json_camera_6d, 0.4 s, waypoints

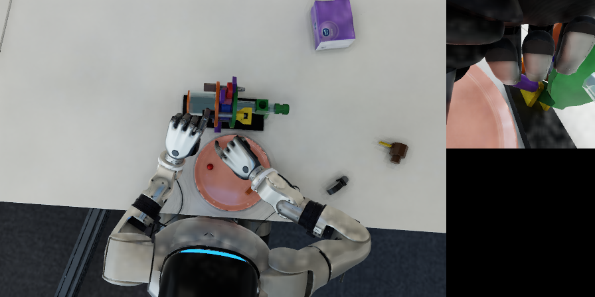R 38 4 871, 16 -35 92, 86 52 5, 84, tips -25 -41 123, -24 -153 117, -1 -82 78, 13 -84 74, 29 -88 66. L -38 -76 788, 72 -63 29, 9 -34 -94, 31, tips 20 68 134, 18 112 133, 20 80 83, 32 82 74, 44 86 63. Camera 899, 0 -12 -99
{"right": {"position": [0.038, 0.004, 0.871], "rotation": [0.492, -0.781, -0.384, 0.856, 0.515, 0.048], "gripper": 0.084, "thumb": [-0.025, -0.041, 0.123], "index": [-0.024, -0.153, 0.117], "middle": [-0.001, -0.082, 0.078], "ring": [0.013, -0.084, 0.074], "little": [0.029, -0.088, 0.066]}, "left": {"position": [-0.038, -0.076, 0.788], "rotation": [-0.685, -0.703, 0.191, 0.086, -0.338, -0.937], "gripper": 0.031, "thumb": [0.020, 0.068, 0.134], "index": [0.018, 0.112, 0.133], "middle": [0.020, 0.080, 0.083], "ring": [0.032, 0.082, 0.074], "little": [0.044, 0.086, 0.063]}}

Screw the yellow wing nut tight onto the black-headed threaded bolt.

{"right": {"position": [0.038, 0.004, 0.871], "rotation": [0.492, -0.781, -0.384, 0.856, 0.515, 0.049], "gripper": 0.086, "thumb": [-0.025, -0.041, 0.123], "index": [-0.024, -0.152, 0.118], "middle": [-0.001, -0.082, 0.078], "ring": [0.013, -0.084, 0.073], "little": [0.029, -0.088, 0.066]}, "left": {"position": [-0.037, -0.078, 0.788], "rotation": [-0.692, -0.697, 0.190, 0.087, -0.341, -0.936], "gripper": 0.000, "thumb": [0.022, 0.076, 0.131], "index": [0.019, 0.105, 0.130], "middle": [0.020, 0.080, 0.082], "ring": [0.032, 0.082, 0.074], "little": [0.044, 0.086, 0.063]}}
